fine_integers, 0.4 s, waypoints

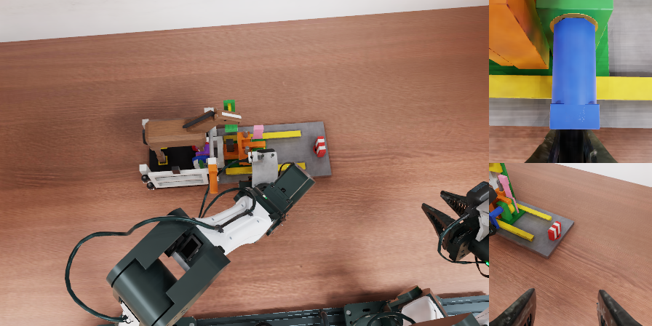R 191 -302 218, 79 42 -44, 47 -88 0, 39. L 309 -6 28, 57 1 -82, 0 -100 -1, 12. Camera 49 61 910, 33 -4 -94, -8 -100 1
19082,-30209,21775,-24025,-5965,-14925,3917,30872,-603,2834,-29911,-42,-9384,1230

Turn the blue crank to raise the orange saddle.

19064,-30207,21756,-24030,-5968,-14918,4000,30778,1590,3809,-29918,-86,-9385,0
